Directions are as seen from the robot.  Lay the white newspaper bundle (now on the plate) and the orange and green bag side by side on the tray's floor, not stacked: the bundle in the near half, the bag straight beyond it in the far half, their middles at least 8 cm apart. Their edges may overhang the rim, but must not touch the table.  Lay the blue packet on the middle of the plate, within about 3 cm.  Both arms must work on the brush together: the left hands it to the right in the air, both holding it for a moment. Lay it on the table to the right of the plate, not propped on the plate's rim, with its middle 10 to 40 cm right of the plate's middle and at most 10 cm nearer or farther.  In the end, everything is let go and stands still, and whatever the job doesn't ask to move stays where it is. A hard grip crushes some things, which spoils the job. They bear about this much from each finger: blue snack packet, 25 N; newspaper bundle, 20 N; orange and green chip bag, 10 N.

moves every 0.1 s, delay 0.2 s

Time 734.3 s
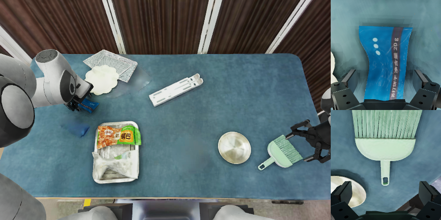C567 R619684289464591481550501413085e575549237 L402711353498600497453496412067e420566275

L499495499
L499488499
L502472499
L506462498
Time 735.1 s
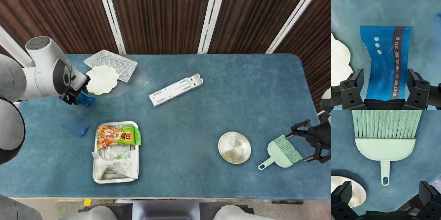C567 R619684289464591481550501413085e575549237 L405695352498600497453496412055e424559265

L511487496
L504497498
L499502500
hold
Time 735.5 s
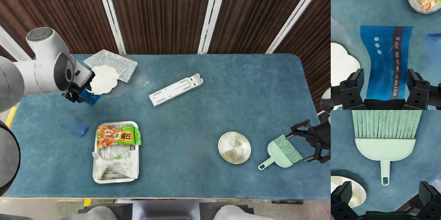C567 R619684289464591481550501413085e575549237 L413685349498600497453496412055e428554257

hold
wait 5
L506500502e501500501
L521501508500501500500e505501504
L544501514500502500500e510503508
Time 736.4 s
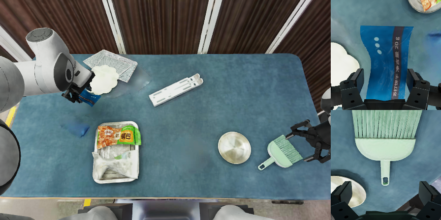C567 R619684289464591481550501413085e575549237 L413686349498600497453496412055e429554257

L568502518500503501500e516504512
L585502517501504501500e521505512
L599502512501504502500e526507513
L611503504501504501500e530508512
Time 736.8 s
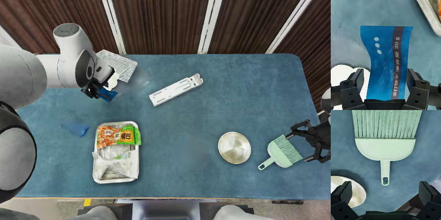C567 R619684289464591481550501413085e575549237 L435686355498600498449497414055e434555260

L622504493501505501500e535509511
L627504479501505501500e538510507
L627503464501505501500e540510502
L622503452501505500500e541510497
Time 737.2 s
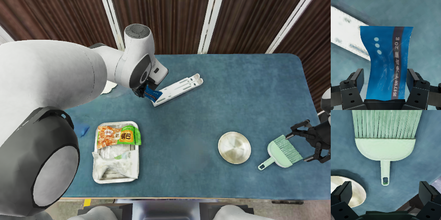C567 R619684289464591481550501413085e575549237 L486687353498600500442499419055e448558264

L613503441501504500500e540510493
L602504434501504500500e538510490
L588503431501504500500e534510488
L571503435501503500500e529509487
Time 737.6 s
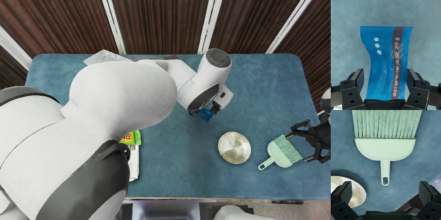C567 R619684289464591481550501413085e575549237 L538689329499600501435500424055e465562262

L553503444e523507488
L537502458500501500500e516506491
L519501477e509503495
L504500496e502501499
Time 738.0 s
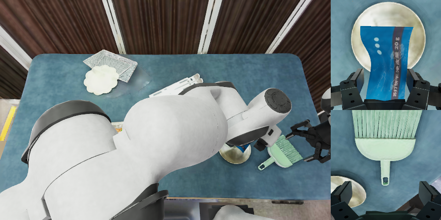C567 R619684289464591481550501413085e575549237 L567690301499600502432501427055e476566256

L498500503
L499500502
hold
hold
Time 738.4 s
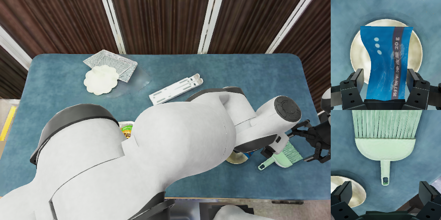C567 R619684289464591481550501413085e575549237 L570690298499600502432501427055e478566255

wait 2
L500506500
L500513501
L500523502
L499527503
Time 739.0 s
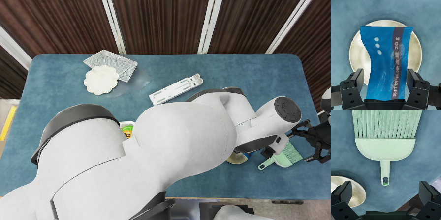C567 R619684289464591481550501413085e575549237 L570692298499600501432500427055e479567256

L499525502
L500520501
L501515500
L501513501
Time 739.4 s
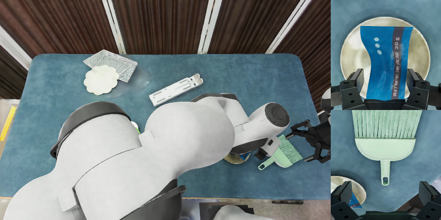C567 R619684289464591481550501413085e575549237 L570702298499600501432500427055e482571259

L501509501
L500506501
L500502501501500500530
L500501501501500500530
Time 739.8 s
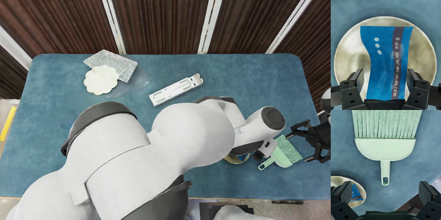C567 R619684289464591481550501413085e575549237 L570707298499600501432500427055e484574260

L500501501501501500527
L500501500501501500519
L500494500500500500511
L500488500
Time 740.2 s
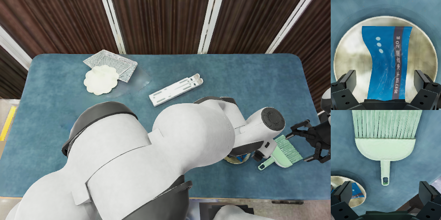C567 R619684289464591481550501413085e575549237 L570708298499600502432501427078e484574260

L499476500
L499469498
L499461498
L498457498
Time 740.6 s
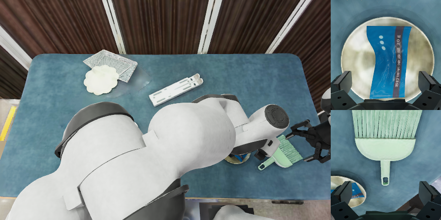C567 R619684289464591481550501413085e575549237 L570701299499600502432501427085e482571258

L498462498
L498470498
L499487498
L500497499
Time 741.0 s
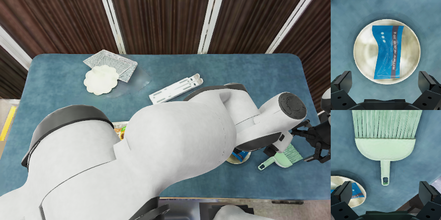C567 R619684289464591481550501413085e575549237 L570685298499600502432501427085e476564254

hold
hold
hold
hold
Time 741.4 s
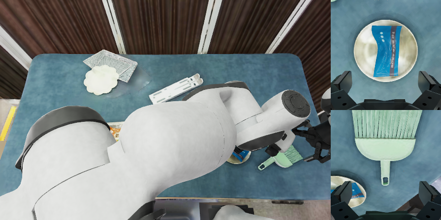C567 R619684289464591481550501413085e575549237 L570683298499600502432501427085e475563253

hold
hold
hold
hold
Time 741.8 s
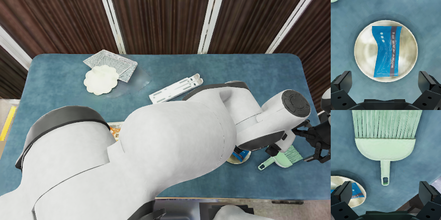C567 R619684289464591481550501413085e575549237 L570683298499600502432501427085e475563253

hold
hold
hold
hold
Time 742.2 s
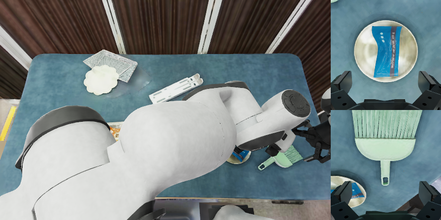C567 R619684289464591481550501413085e575549237 L570683298499600502432501427085e475563253

hold
hold
hold
hold
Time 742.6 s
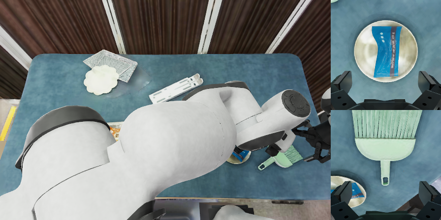C567 R619684289464591481550501413085e575549237 L570683298499600502432501427085e475563253

done
